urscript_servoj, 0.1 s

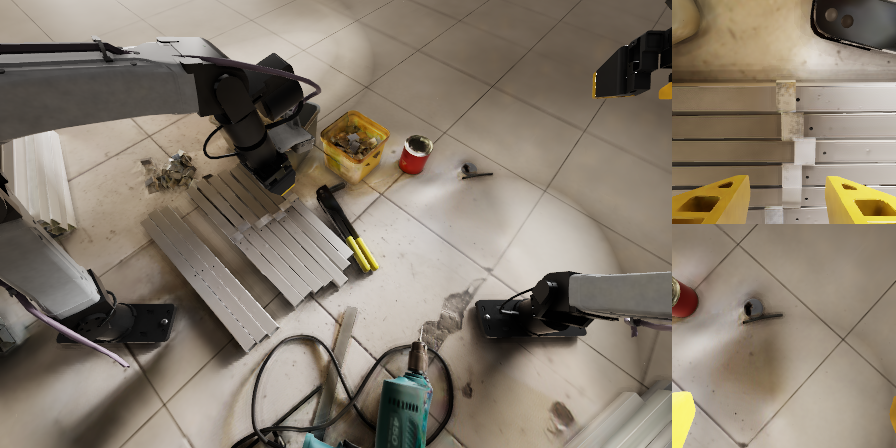R joints -13 76 99 -84 -5 -10, 267 -448 317, 49 -2 -87, -3 -100 1, 94. L joints -49 107 90 -63 1 -1, 258 105 119, 11 -13 -99, -73 -68 0, 36. Camera -77 -4 552, 47 -2 -88, -1 -100 2
servoj([-0.2241, 1.3185, 1.7222, -1.4744, -0.0798, -0.1778]) # right
rq_move(0) # right
servoj([-0.8505, 1.8715, 1.5702, -1.0985, 0.0089, -0.0247]) # left
rq_move(158) # left

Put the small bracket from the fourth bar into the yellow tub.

servoj([-0.8525, 1.7725, 1.4445, -1.1065, 0.0102, -0.0516]) # left
